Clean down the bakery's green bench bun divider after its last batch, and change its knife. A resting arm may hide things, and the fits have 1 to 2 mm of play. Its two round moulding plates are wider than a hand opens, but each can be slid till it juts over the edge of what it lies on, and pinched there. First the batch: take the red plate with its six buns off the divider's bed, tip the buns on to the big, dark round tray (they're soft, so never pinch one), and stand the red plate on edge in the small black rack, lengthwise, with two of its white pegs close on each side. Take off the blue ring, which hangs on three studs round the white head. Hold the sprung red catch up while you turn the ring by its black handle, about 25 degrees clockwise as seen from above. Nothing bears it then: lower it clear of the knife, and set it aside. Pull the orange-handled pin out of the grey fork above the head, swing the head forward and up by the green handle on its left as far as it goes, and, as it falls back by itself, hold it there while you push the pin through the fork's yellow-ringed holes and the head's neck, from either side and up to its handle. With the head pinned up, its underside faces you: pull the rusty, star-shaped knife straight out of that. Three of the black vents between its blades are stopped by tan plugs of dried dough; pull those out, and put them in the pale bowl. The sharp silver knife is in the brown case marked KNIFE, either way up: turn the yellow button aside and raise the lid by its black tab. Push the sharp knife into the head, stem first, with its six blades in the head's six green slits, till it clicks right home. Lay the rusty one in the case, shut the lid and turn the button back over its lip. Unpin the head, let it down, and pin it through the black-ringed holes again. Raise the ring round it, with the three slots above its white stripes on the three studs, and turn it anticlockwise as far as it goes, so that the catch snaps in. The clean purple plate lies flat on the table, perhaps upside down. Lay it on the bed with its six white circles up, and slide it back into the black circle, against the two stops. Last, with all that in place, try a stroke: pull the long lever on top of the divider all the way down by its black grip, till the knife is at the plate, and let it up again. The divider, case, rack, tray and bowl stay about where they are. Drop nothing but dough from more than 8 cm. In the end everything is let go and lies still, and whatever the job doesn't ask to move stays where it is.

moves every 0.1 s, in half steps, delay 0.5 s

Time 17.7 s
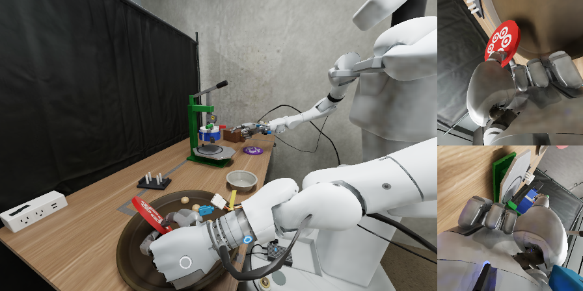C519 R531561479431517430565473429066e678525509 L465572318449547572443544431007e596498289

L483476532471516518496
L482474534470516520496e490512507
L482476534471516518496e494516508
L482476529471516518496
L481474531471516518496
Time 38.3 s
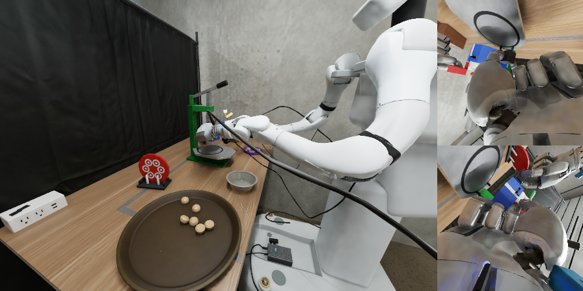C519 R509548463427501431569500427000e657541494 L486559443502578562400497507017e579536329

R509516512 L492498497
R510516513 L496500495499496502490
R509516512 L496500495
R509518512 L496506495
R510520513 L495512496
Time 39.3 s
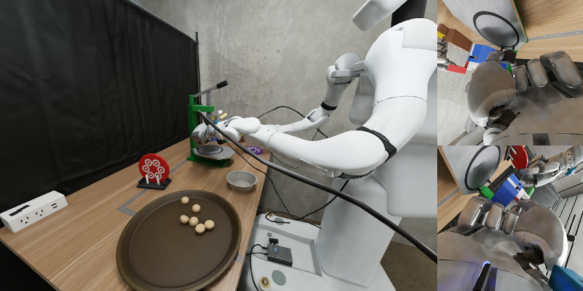C519 R513547466427499431569501427000e660540495 L484560443506578562401497514017e576533328

R501520506 L498506496
R501520506 L496504495
R499520504 L496504495
R499520504 L496504495
R501520506 L496504495
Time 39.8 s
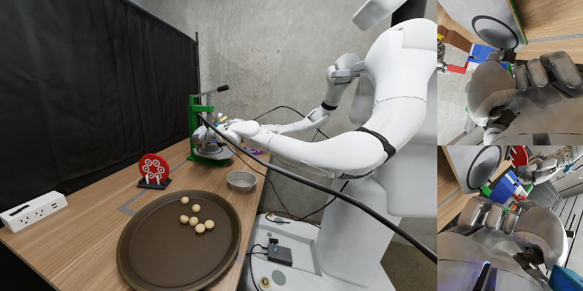C519 R513547467427499431569501427000e661540496 L484563443506578562401497514017e576534329

R501520506 L496504495
R499520504 L497504498
R499520504 L497504498
R499520504 L497504498
R501520506 L498502496
R502520504 L498502496
R500516503 L497502498
R500514503 L497502498
R500514503 L497502498
R500514503 L497502498
R500512503 L497502498
R500512503
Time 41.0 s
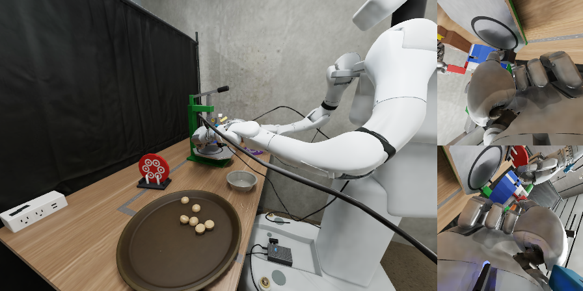C519 R513548467427499431569500427000e661540496 L484563443506578562401497514017e576534329

R500514503
R500514503
R500512503
R500512503
R500512503
R500512503
R500512503
R502510501
R502508501
R500506500
R500504500
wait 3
L498498496
L498498496
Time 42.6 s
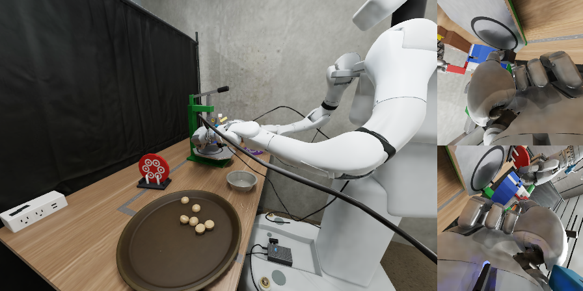C519 R513549468427500432568500427000e661540496 L484563443506578562401497514017e576534329

L498498493500502500490
L498498493
L498502493
L496508495
L496506495
L496500495
L495496496
L495496496
L495496496
L495496496
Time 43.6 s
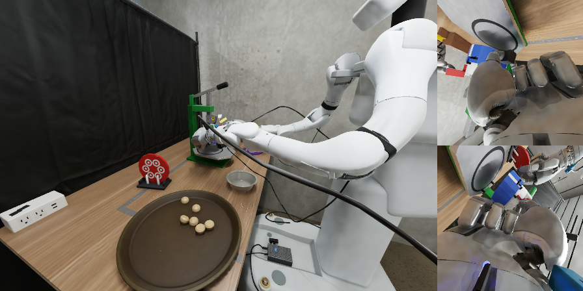C519 R513549468427500432568500427000e662540496 L484564442507578562401497515017e576534328

L495496496
L495496496
R490494523495494486500 L497504498497500500490
R481488544492488474500 L500510500
R476470560492486471500 L499522502
R474462560491486473500 L501526506
R472464559494484472500 L502534501
R472464559494484472500 L501534498
R471464561494486472500 L496518472500494500490
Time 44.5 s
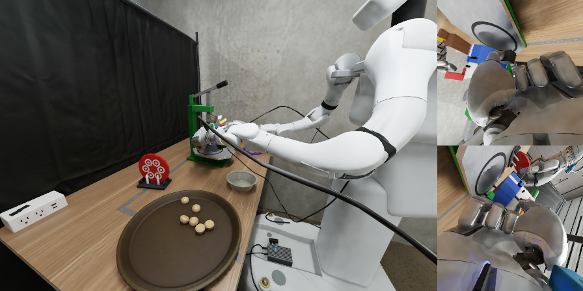C519 R513551469430504429571491430000e661538499 L484566442507579561401498515017e576534328

R470468562492488471500 L495498448502488501490
R479474544495494484500 L493486460503492502490
R473474532498494486500 L490484457502490501490
R469482517493490477500 L488482447502486501490
R471480518495492484500 L489484456503488502490
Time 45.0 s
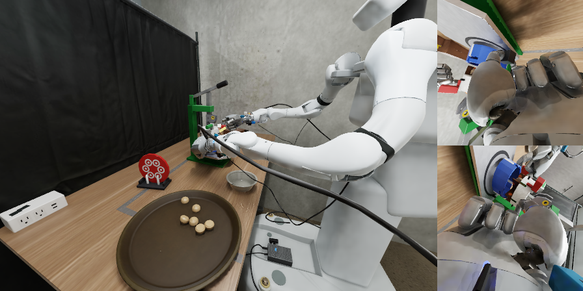C519 R508547482444515419574465443000e656527512 L483576440507580560401498513017e577534329

R476478504500498497519 L481486460503482502490
R484494485500500500519 L469484456503472502490
R490500480500500500513 L473482466503476502490
R490496480500498500522 L467482480503476502490
R487494480500500500521 L450482479503470502490
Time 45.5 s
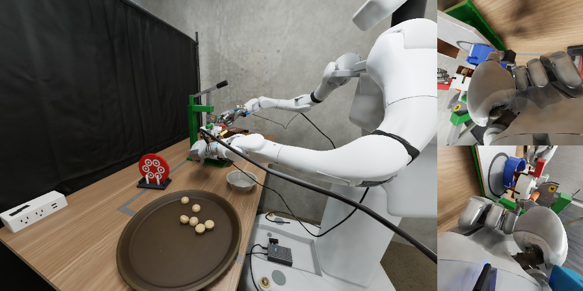C519 R502543490455521413569447451000e645520518 L480576427500580559400499502017e582534323

R491494485499500502510 L462480491503480502490
R496494492 L458482515503486502490
R498496496 L441488530503484502490
R498496499 L442486536505486504490
L450502535505492504490
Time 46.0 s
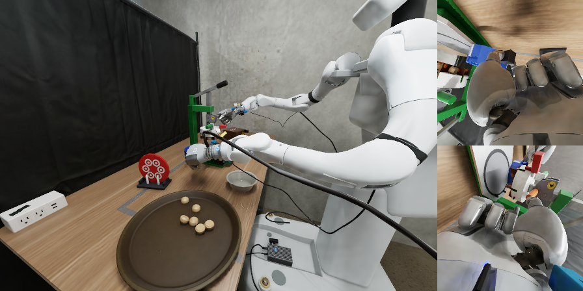C519 R499543488455521413569446452031e641519519 L472577415486581557402498479017e586537324

L454524530503492502490
L472542524
L491540518
L499530512
L500522510
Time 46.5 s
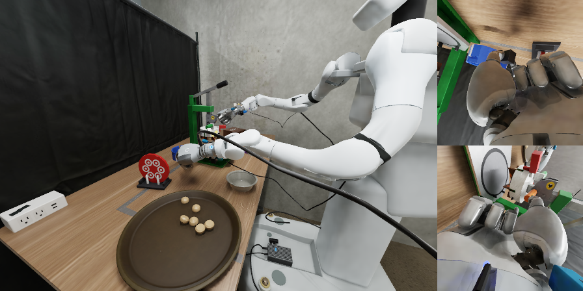C519 R498542487455521413569446452035e640520518 L460577417477580555407498464017e581539335

L499514512
L499512512
L497506510
L497502513
L497496513
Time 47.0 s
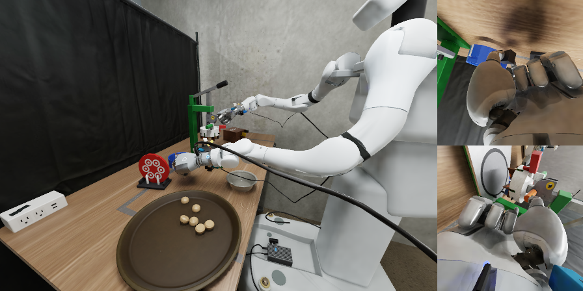C519 R498542486455521413569446452035e640520518 L456589419475581554408498461017e579540342

L497496513
L497496513
L499500512
L500500510
L500498510
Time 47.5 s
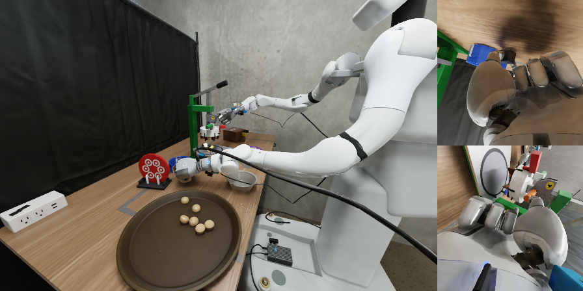C519 R498542486455521413569446452035e640520518 L456595418475581554408498461017e578540344

L503498510
L503498510
L503498510
L504498508
L504498508
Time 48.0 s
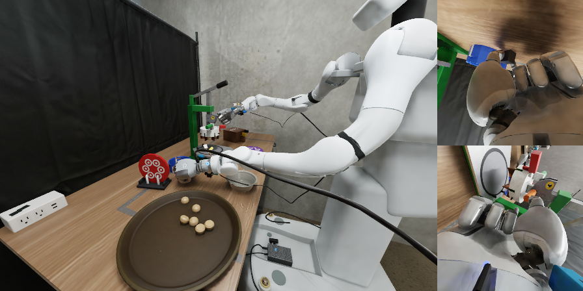C519 R498542486455521413569446452035e640520518 L455595419474580554408497461017e578540345

L504498508
L504498508
L504498508
L504498508
L504498508
L502498507
L504498505
L502498504
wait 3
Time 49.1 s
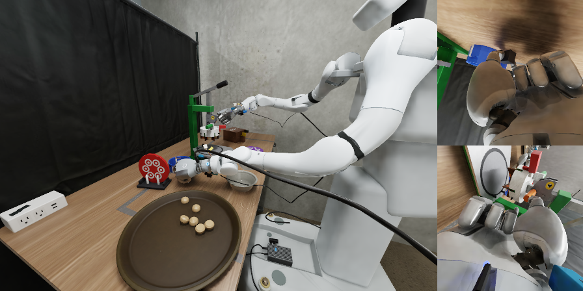C519 R498542486455520413569446452035e640520518 L455595419475580555408497461017e578540345

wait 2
R492500481 L499498502500500500524
R484500462 L499498502500500500524
R481500450500498500496 L499498502500500500518
R481500450 L497496498
R487500465 L503476482
R493500477 L509456469
R497502490501500498468 L511436463499502502500
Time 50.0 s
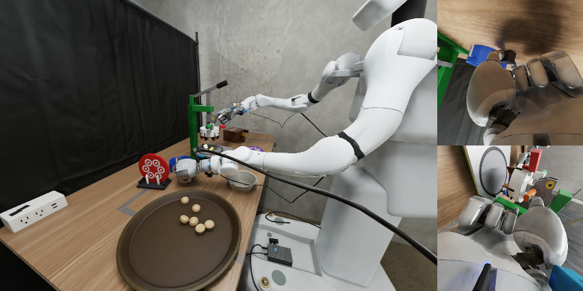C519 R496542484455520413569446451035e639521517 L456596420475580555408498462033e578540345

R499500494501500498468 L516428467499506502500
R501500496500500500486 L509448479
R501500496500500500486 L509450495502510501500
R501500498500500500486 L517442508501518498500
L514426508502520501500
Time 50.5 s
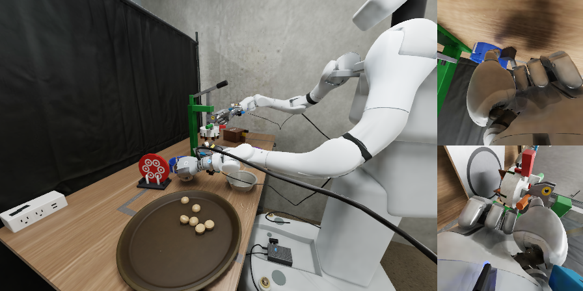C519 R493542477455521413569446452017e635522515 L458590417477580555407499463035e580540340

L513422510500522503500
L517426513502524501500
L515426514502522501500
R502500501 L513422513502522501500
R502500507 L512420514502522501500
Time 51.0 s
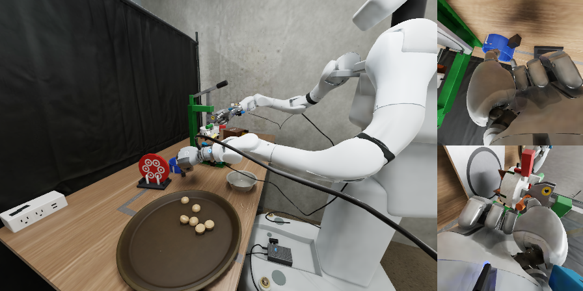C519 R493542477455521413569446452017e635522515 L463578417484580558404501472035e581537331

R503500510 L510422513500522503500
R508500516 L512420514500522503500
R510500523 L513420515502522501500
R512500524 L512422514502522501500
R511500521 L510422513500522503500
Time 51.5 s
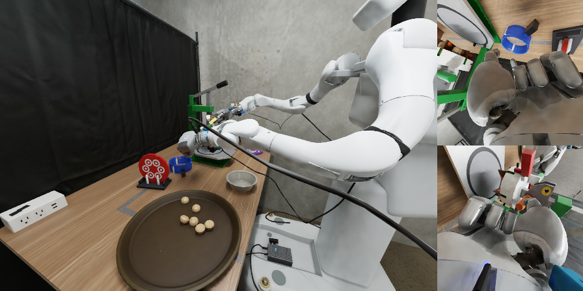C519 R493542477455521413569446452017e635522515 L469562422498579561400504493035e577532324

R512500524 L510422513500522503500
R512500524 L510424513502520501500
R512500524 L514428518502522501500
R513500525 L518430526502524501500e461466508
R511500521 L514440524502520501500
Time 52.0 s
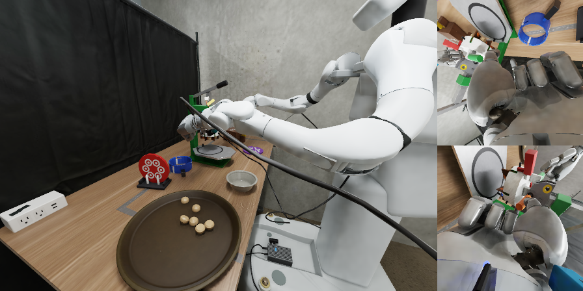C519 R495541480456521413569446452017e636521516 L475545427513578561401505514035e571525321

R515492509 L512486527500510503505
R520486497 L510524530500504503505
R519482495 L516540532
R515486497 L513534525
R512492497 L509520517
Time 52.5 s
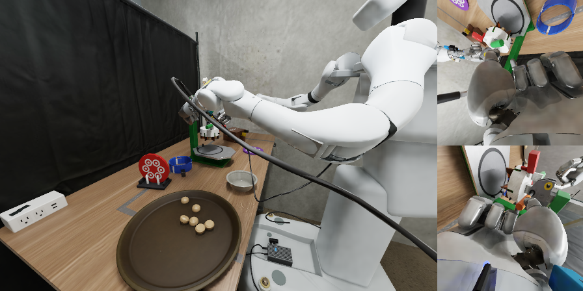C519 R498541486456521413569446452017e639520518 L481529433527577559406506534035e563519322

R514490495 L504510508
R515488494
R512488494 L496498499
R512490494 L496498499
R512490494 L496498499
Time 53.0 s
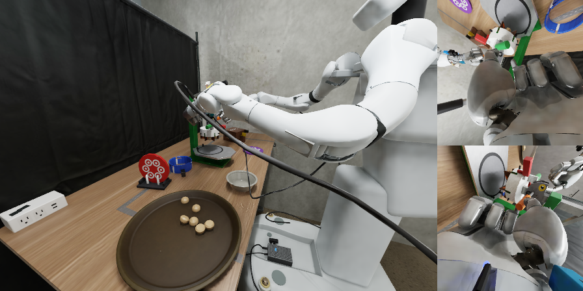C519 R501538486455521413569446452017e643519519 L484534439528577558408505538039e562520325

R512490494 L496498499
R511490496 L496496499
R508496496 L498496499
R504500498
hold
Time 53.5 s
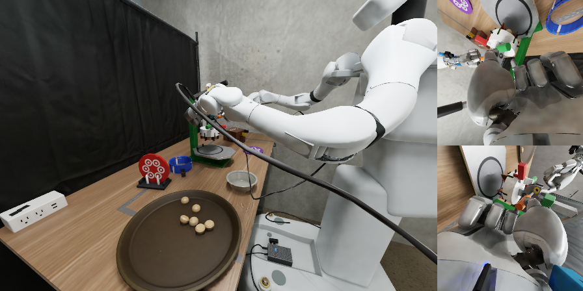C519 R504534484455521413569446452017e645518520 L485535440528577558408506538039e562521325

hold
hold
hold
hold
hold
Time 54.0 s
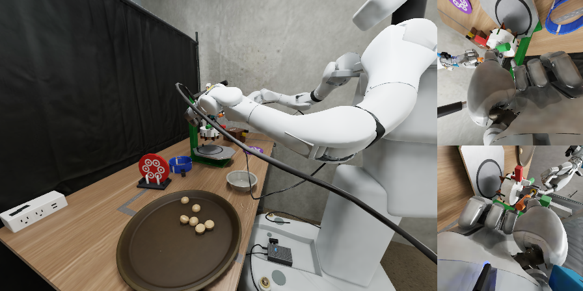C519 R505533484455521413569446452017e646517521 L484535440528577558408505538039e562521325

hold
L504514511
L511528521
L520540530
L521542531
L513530523
L507520513
L504508505498500499460
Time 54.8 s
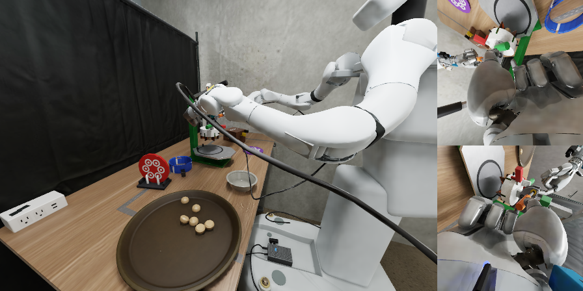C519 R505533483455521413569446452017e646517521 L484536441527577558407504537039e563521326

L503504502498500499460
L500502503500500500486
L500502503501500498486
L502502501501500498486
hold
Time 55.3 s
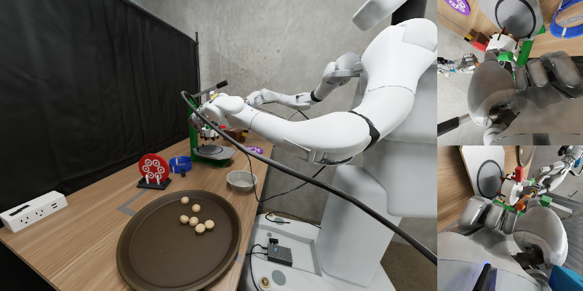C519 R505533483455521413569446452017e646517521 L487542446527577558407505537028e564524328

hold
L507490500
L514478495
L516466495
L514462495
L508458499
L506454499
L502450501
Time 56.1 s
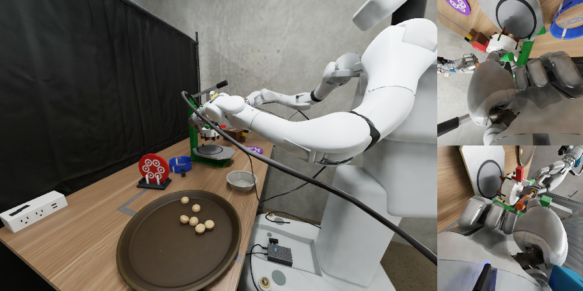C519 R505533483455521413569446452017e646517521 L488541445528577558407506537018e564524327

L498448503
L491446505
L487446507
L483446509
L480450510
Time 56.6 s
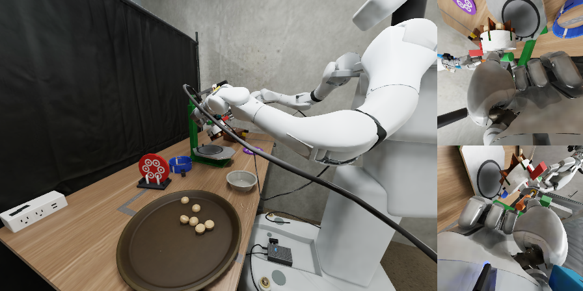C519 R505533483455521413569446452017e646517521 L491535444529577557407508537018e564522326

L480460510
L481466511
L487472507
L492480504
L492482504
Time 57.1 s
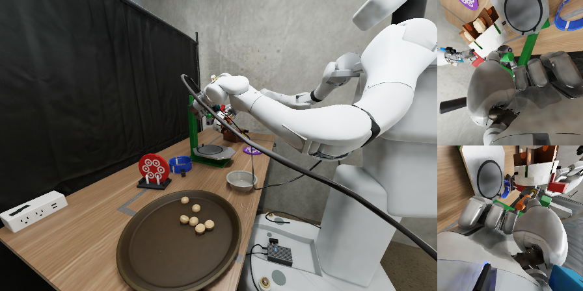C519 R505533483455521413569446452017e646517521 L489527445529577557408507537018e561520327

L492482504
L494480505
L495480504
L494482505
L494482505
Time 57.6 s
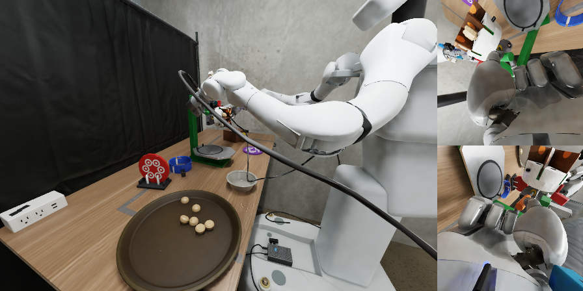C519 R505533483455521413569446452017e646517520 L487524446530577557408508538018e559519328

R496500495498498503490 L493482502
R495498491494494505490 L492482504
R496502492493496502490 L494482505
R495504494 L495480504
R491500488 L495482504
R491498488 L494482505
R494496485 L494480505
R493496482 L495482504
R495496484 L495482504
R495496481 L494482505
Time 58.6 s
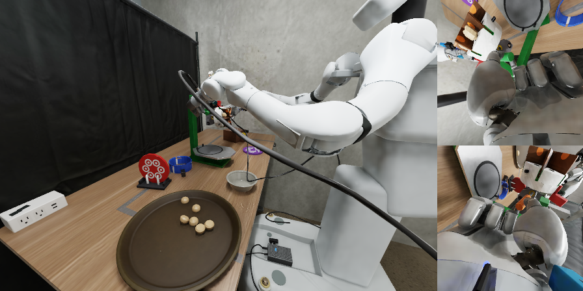C519 R505534482457518412571446455017e646518520 L487524446530577557408508538018e558519329

R493496480 L494482505
R493496482 L493482502
R495496484 L495482504
R495496481 L494482505
R496496482 L494482505
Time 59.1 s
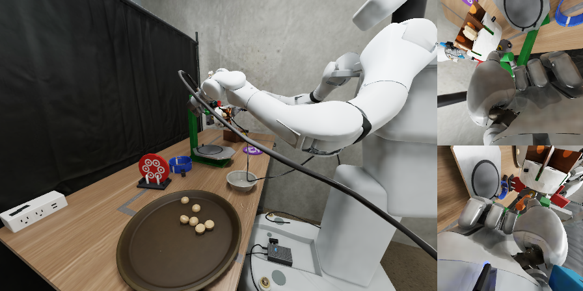C519 R503534480456518412570446454017e644519519 L487524446530577557408508538018e558519329

R496496482 L495482504
R496496479 L495482504
R496496479 L492482504
R496498479 L494482505
R500500500500500500490 L495482504
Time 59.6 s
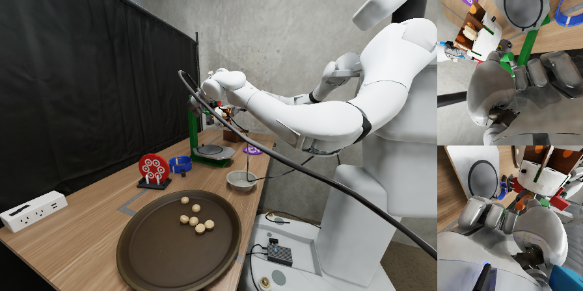C519 R502534477456518412570446454017e642520518 L487524446530577557408508538018e558519329

R500500500 L495482504
L496482505
L496482505
L496482505
R499500492 L496482505
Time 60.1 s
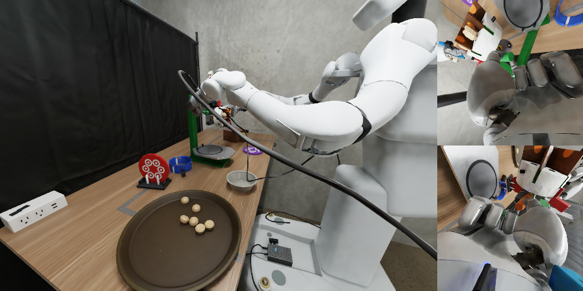C519 R501534476456518412570446454017e641520518 L487524445529577557408508537018e558519329

R498498486 L496482505
R499498484 L496482505
R497498480499498502490 L496482505
R498498476 L496482505
R498498476497496500490 L496482505
R500498480 L496482505
R501498486 L496482505
R503500490 L496482505
R503500490 L496482505
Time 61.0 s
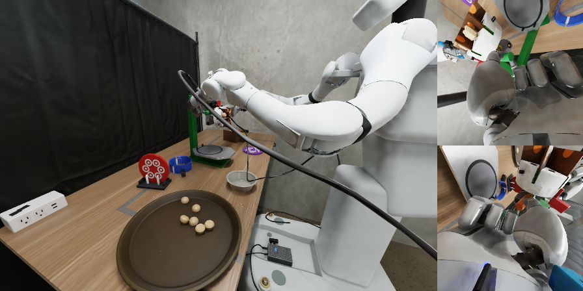C519 R501533475455518412570446453017e641521518 L487524445529577557408508537018e558519329

R502498491 L496482505
R502498491 L496482505
R503500490 L496482505
R503500490 L496482505
R502498491 L496482505
R502498491 L496482505
R502500491 L496482505
R502500491 L496482505
R503500490 L496482505
R503500490 L496482505
R502498491 L496482505
R502498491 L496482505
R502500491 L496482505
R502500491 L496482505
R502500491 L496482505
R502500491 L496482505
R502500491 L496482505
R502500491 L496482505
R502500491499498502514 L499488504
R502500491499498502513 L502494504
R503500492500498500511 L503498502
R502498494 L506504502
R514498518 L506502502500502503522
R527498544 L504502501500502500522
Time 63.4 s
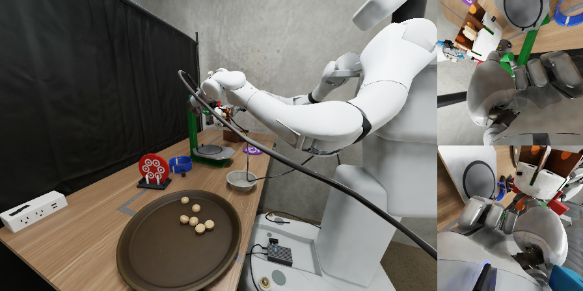C519 R500533473456518412571446454017e640521517 L487524445529577557407508537018e559519328

R534498551511498506500 L503502502500502500516
R533496548523500510500 L502504501
R527494524532498514500 L495482484
R522492504535496517500 L487462467
R521492496537496518500 L481458453495508514500
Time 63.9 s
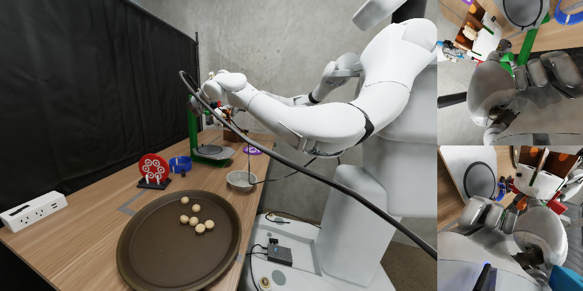C519 R502533475458517411571446455025e642520518 L487524445528577558407506537025e559519328

R521494496538496517500 L485466451492516524500
R520496493538496517500 L493490454489520527500
R519494492537496518500 L497504462488522529500
R520494490535496517500 L501514466487524530500
R520494493536496515500 L502514468487524530500
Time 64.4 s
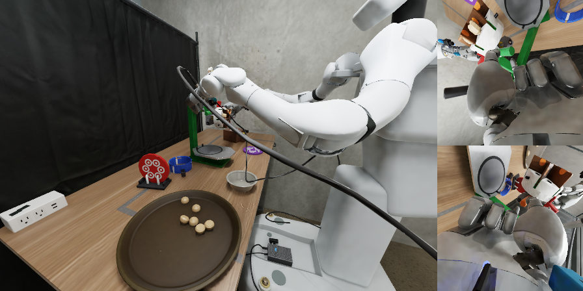C519 R509532480457532415578465448025e651515522 L486519442528577557408504539034e559517326

R520494493538494517500 L502514468486522527500
R520492493537494518500 L502512468488522529500
R520494493535496517500 L502512468487524530500
R522494491538496517500e521492499 L502512468487524530500
R520494490538494517500e521498496 L502510471488524529500
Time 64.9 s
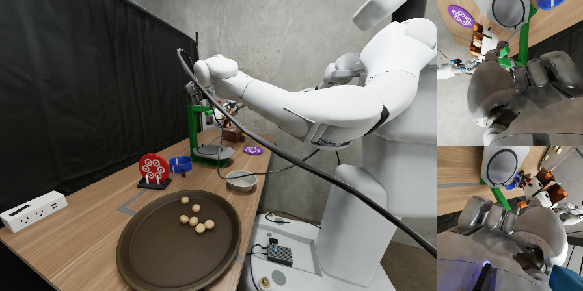C519 R513530479454551427583495444025e656509525 L486516433517587546419485557034e557511322

R520492490535496517500 L504510472488522529500
R519490495535496517500 L504510475488522529500
R520490493537494518500 L504510475488524529500
R519494492537494518500e521502496 L506510476488524529500
R520496490535496517500e523514490 L507508478490524530500
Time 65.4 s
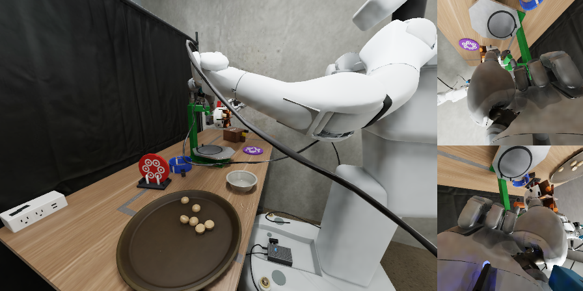C519 R518529477449566445584526452025e661503527 L488518427500594535440472575034e555506320

R522494491533496516500 L509506482488524531500
R520490493535496517500 L508504483490522530500
R519490492537494518500e518498496 L511502486490524530500
R519494489535494517500e520512490 L513502487490524530500e495480494
R516496489533496516500 L515500491490524530500e499478489
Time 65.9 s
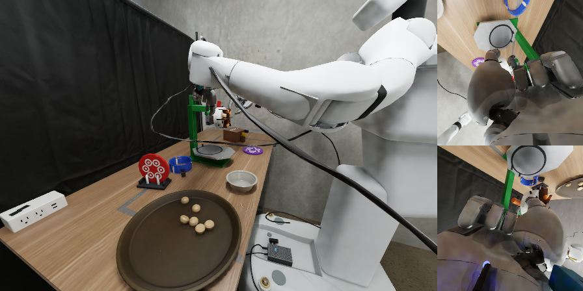C519 R523527475440572465580552469025e665499527 L490520421482594528466467588034e552502321

R513492490535496517500 L515504487487524530500
R512494484535494517500 L517506491490526530500
R509496482535494517500e514532485 L518500493492526530500
R505496481535494517500e515548481 L519502495491526528500e508484476
R501496486533496516500 L519506489488524531500e513474467
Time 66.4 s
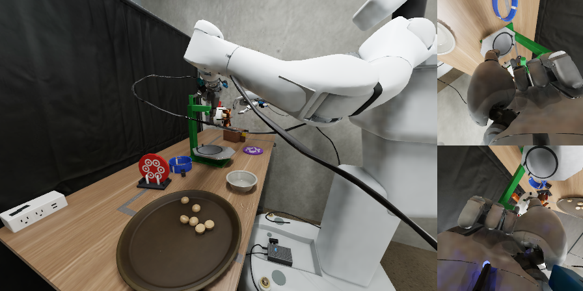C519 R527525473430570485571570492025e669500526 L492522418462589525494470595034e551499321

R497494485535496517500 L519508489488524531500
R493494480535496517500 L520510490487526530500
R490496477535494517500e493544482 L520512490488526529500e520456457
R488496473535494517500e492544481 L520512490488524529500e523450454
R484494478534496518500 L510514487491512518500
